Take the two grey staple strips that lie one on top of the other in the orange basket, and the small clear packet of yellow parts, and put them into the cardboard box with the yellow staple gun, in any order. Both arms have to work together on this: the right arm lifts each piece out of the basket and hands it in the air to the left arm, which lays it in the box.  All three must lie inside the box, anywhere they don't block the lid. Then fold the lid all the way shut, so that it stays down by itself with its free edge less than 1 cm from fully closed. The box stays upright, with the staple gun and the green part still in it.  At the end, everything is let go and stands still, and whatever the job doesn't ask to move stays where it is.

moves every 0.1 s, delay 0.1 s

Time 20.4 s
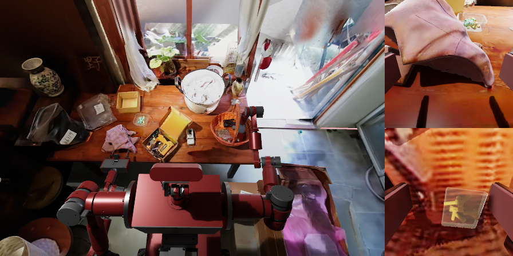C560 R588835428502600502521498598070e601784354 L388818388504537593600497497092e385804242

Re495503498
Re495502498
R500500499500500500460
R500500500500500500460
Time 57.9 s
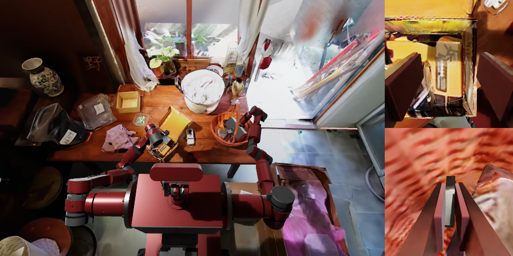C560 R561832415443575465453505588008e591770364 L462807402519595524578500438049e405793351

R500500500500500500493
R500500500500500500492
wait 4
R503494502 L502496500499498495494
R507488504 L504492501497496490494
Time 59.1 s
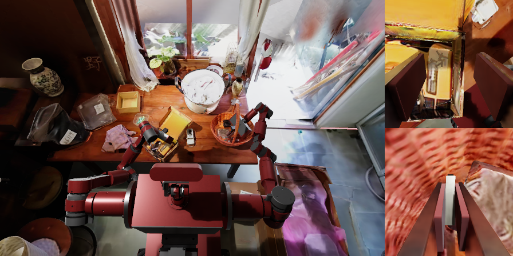C560 R569823419439573468461508592008e597765367 L464803402533592521581483444044e406794349

R528469513495513503493 L506491502496496489500
R525470509494512503493 L506491501496496489500
R521473502491512504493 L506490501497496489495
R516476496490512506493 L506490501497496489495
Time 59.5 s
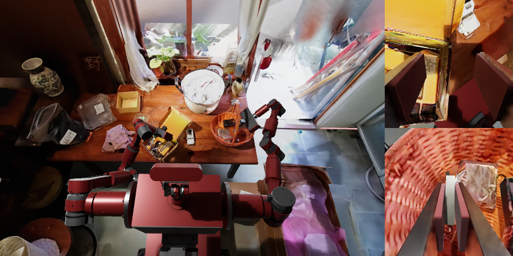C560 R580810423431567474478515596008e608759368 L467799403547587518580467450042e408795346

R513478492489512507493 L506491501497496489500
R511479489488512508493 L507491501497496489500
R510480488487512508493 L507491501497496489500
R510480488487512508493 L507491501497496489500
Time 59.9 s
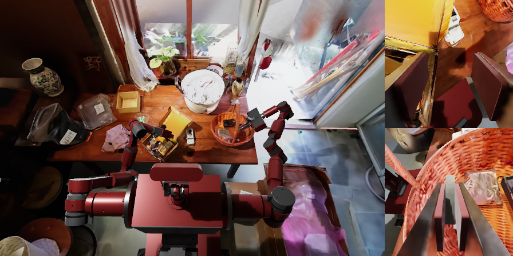C560 R585800419419554477493531595008e612760366 L470794404559579517576452457039e411796343

R509480488487511507493 L507492501496496489500
R507481487487511507493 L507492502496497489500
R503483484488511508493 L507492502497496489495
R500484481487511508493 L508491501497496489495
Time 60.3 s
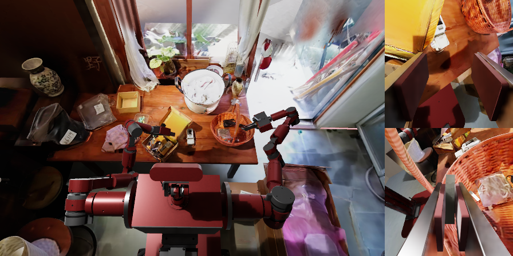C560 R589791414410541483506549587008e611766362 L472791404570569517570438464038e413798340

R495486477486510507493 L509492501497496488500
R491488474487510507493 L508492501497496489500
R486490471486510508493 L508493501497496489500
R482491468486509508493e466526483 L509492501497496489500
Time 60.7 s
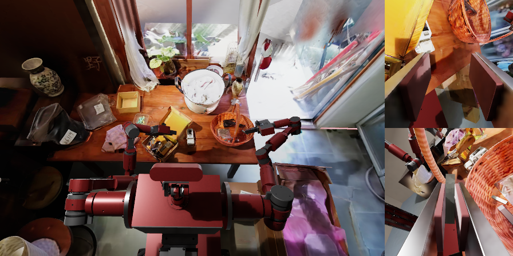C560 R586785404404527491512567573008e600776358 L476787405580558518561426471035e417799335

R480492467486509507493e464524482 L509493501496496489500
R480493466486509507493 L510492501496496489500
R477492468485509508493 L510493501497496489500
R475492470486509508493 L510493501497496489500
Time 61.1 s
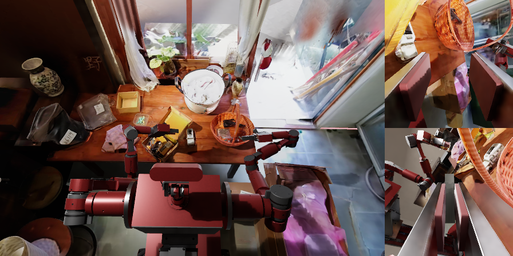C560 R578781390401515500513583555008e585784352 L480784405587545521549415479035e422800330

R470492477487509507493 L510493501497496489500
R465491484486510506493 L510493501497496489500
R457488493486510506493 L509494501496496489495
R451487500486510506493e447499479 L509494501496496489495
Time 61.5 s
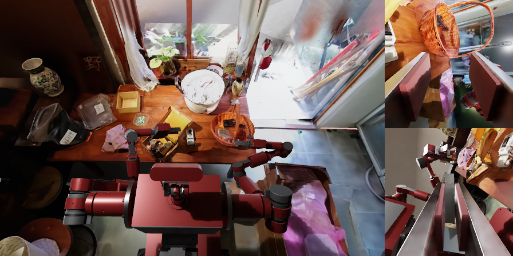C560 R564777382401506513510594534008e567788344 L484781406592532524536408486033e427801324

R448488506486510506492e449500473 L510493501497496489500
R448490508488510506492 L510493501497496488500
R449492513489508505493 L510494501497496488500
R450495518490507504493 L510494501497496489500
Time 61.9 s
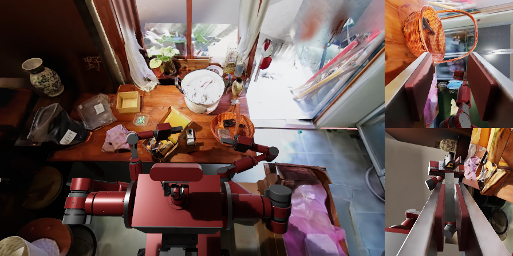C560 R541772387404501528504599512008e543786334 L489777406594515529518402493031e434800316

R453500524492505503493e466492476 L510493501496496489500
R454503528494504502493e474493479 L510493501496496489500
R456505532495503502493 L510495502497497491500
R455506533496502502493 L511496503498498493500
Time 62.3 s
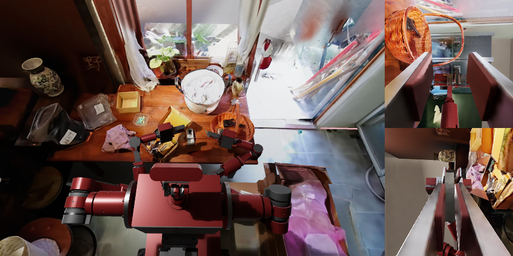C560 R524773398406501535502600502008e531782328 L492775407594504533505400499031e439799311

R462504525497501501492 L514497505499499496500
R468501516 L516499506
R483500508 L509499503
R495499501 L502500501
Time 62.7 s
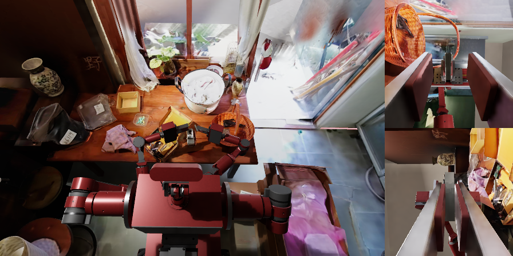C560 R510774407407500536500600499008e524777325 L498774408594500535500400501031e443797309

hold
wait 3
L504500501500499500493
L507500503500499500493
L508500503
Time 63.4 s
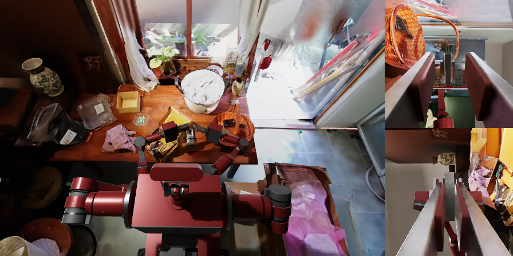C560 R509774407406500535500600499008e524777325 L499774409594500535500400501025e444796309

L506501503
L503500502
L503500502
L505501502
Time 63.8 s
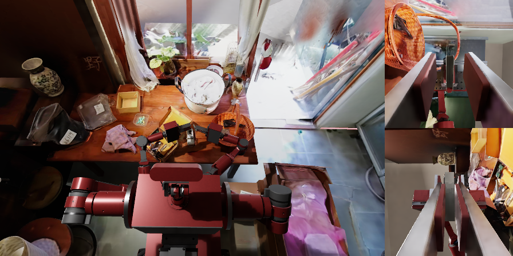C560 R509774407407500535500600499008e524777325 L501774410593500536500400501024e445796310

L505500502
L504500502
L504500502
L504500502
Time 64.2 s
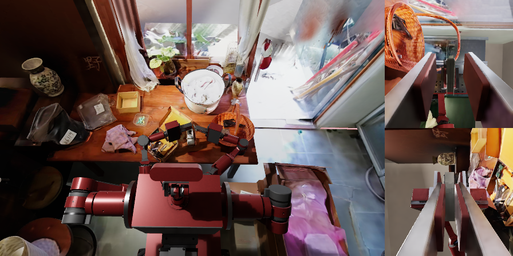C560 R509774407407500535500600499008e524777325 L503775411593500536500400501024e446795310

L503500501
L503500501
L502500501
L502500501
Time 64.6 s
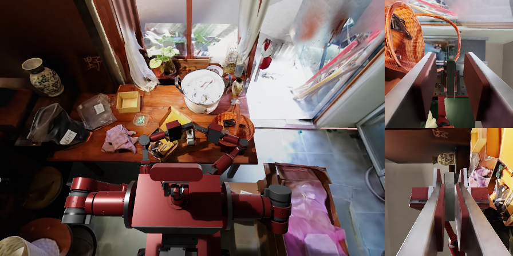C560 R509774407407500535500600499008e524777325 L504775411593500536500400501024e446795310

L503500501
L503500501
L502500502e496502502
L502501502e495503502
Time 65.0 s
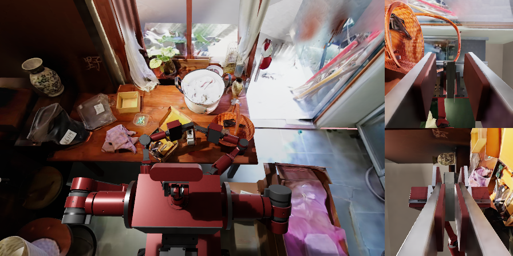C560 R509774407407500535500600499008e524777325 L505774412593500536500400501024e446794310

hold
L502500500
L503500501
L503500501
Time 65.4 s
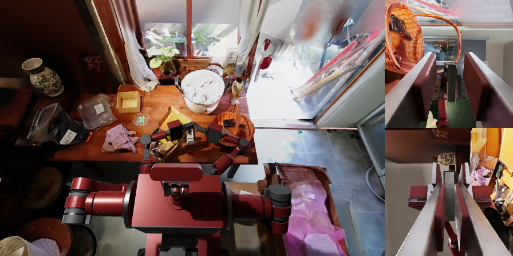C560 R509774407407500535500600499008e524777325 L506775412593500536500400500024e446795311

hold
hold
hold
L500500500500500499476
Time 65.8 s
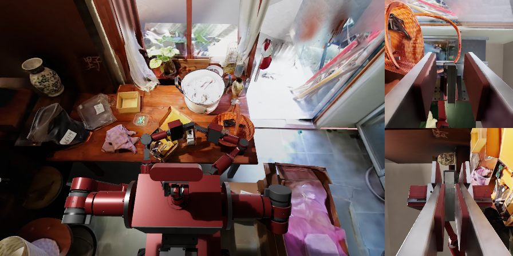C560 R509774407407500535500600499008e524777325 L506775412593500536500400501024e446795311

L500500500500500500476
L500501500500500500492
L500500500500500500492
L500500500500500500492
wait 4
R500500501500501500518
R500500500500501500518
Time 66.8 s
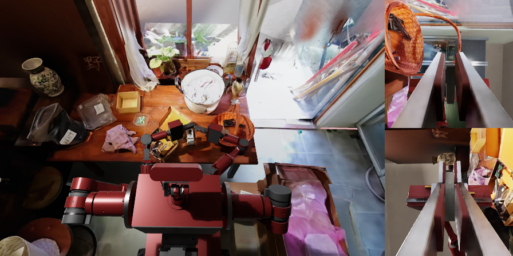C560 R509774407407501536500600498013e524777325 L507775413593500536500400501008e446795311

R500500500500500500506
hold
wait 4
R514500493 L489501496501502503492
R529499487 L477501491501504507492
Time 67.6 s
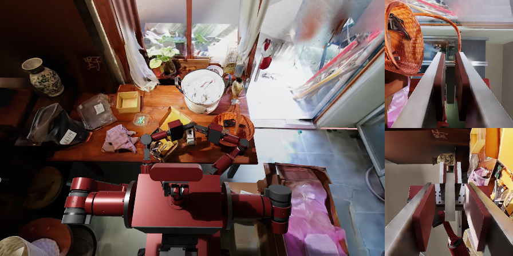C560 R511774406407500536500600499026e525778325 L505775412594501534501400500008e444796312

R538497477503499499500 L477505492502505511492
R541495469504498498500 L482509493503506514492
R542496468504497498500 L483510494503507515492
R543496469505496498500 L483510495503507515492
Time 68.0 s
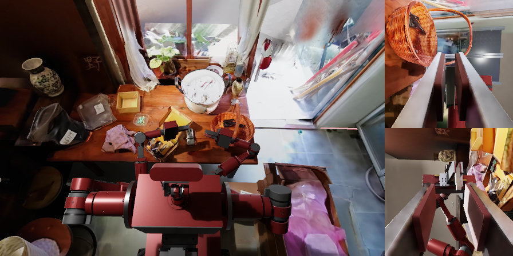C560 R525772396406501533501600503025e531782328 L497777409595515527517401496008e437798318

R545499474507495497500 L483510495502506515492
R546503479509494497500e546523512 L484510495502507515492
R549507485511492496500e555525511 L484510495503507515492
R551511489513491495500 L483510495503507515492
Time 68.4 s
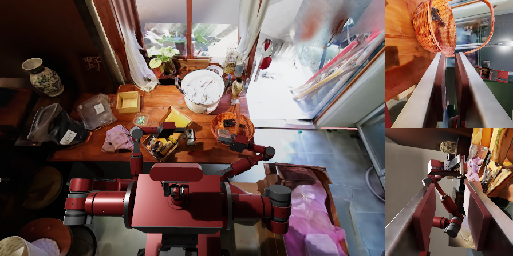C560 R544772385403501525505599515025e547789333 L491782406592535518537408490008e428799327

R550511494514491494500 L483511495503507515492
R549512497514490494500 L483510495503507516492
R544512503514490494500e566514502 L484510495503507516492
R540510509513491494500e567511499 L484510495503507515492
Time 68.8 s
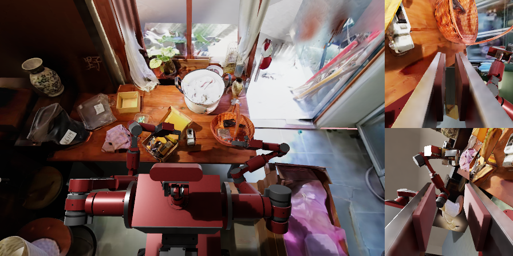C560 R564777382401505511509593536025e571794338 L484786404583554511555419480008e421797336

R534511517513491493500 L483511495502507515492
R528510524514491493500 L483511495502507515492
R523508529514491493495 L484512496503507515492
R521508532513491493495e549481516 L485513496503507515492
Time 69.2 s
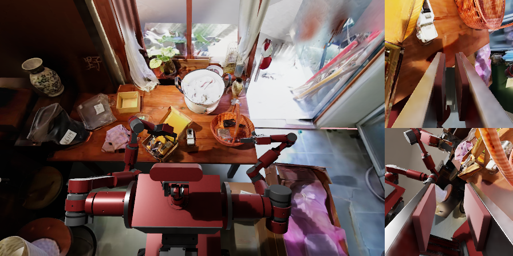C560 R577781390401514499511581557024e595794340 L477791402570571505569434471008e416794343

R520508533513491493500e548477517 L485513496503507515492
R521508532514492492500 L485514496503507515492
R517509530514491492500 L486515496503506515492
R513510528513491493500 L487516496502507515492
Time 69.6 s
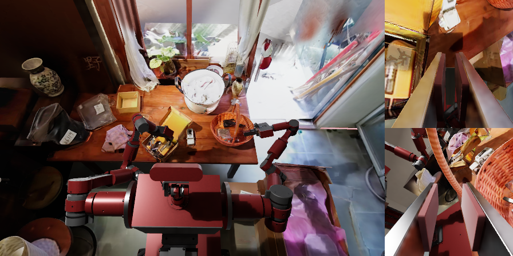C560 R585785403404526490510566575021e613784348 L471797400553584502578452460008e411792349

R509512525512491493500 L487517496502507515492
R506513522513490493500 L487517497503507516492
R501515519513489493500 L487518497503507516492
R498517516512489492500 L487518497503507515492
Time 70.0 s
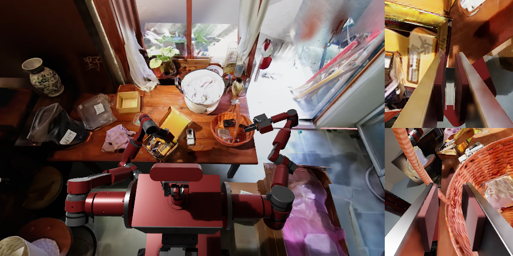C560 R588791413410539482503549587021e620771357 L466805398533594502582472450008e408790352

R494518514512489492500 L487518497502507515492
R492519513512489493500 L488518497502507515492
R491520512512489493500 L490518498502505512492
R491520512512489493500 L492519499502504510492
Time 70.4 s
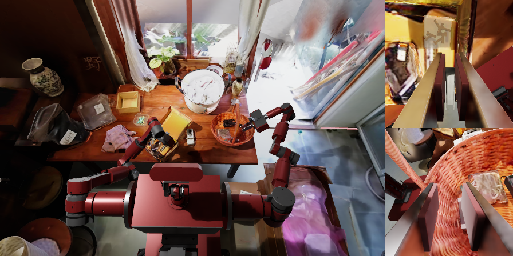C560 R586800419418553476493531595021e620761363 L461812397512599503580492441008e406789354

R490520511512489493500 L495520499501503506492
R490519511512489493500 L498521499
R486521506511487494500 L499518500
R483523501509486494500 L499514500
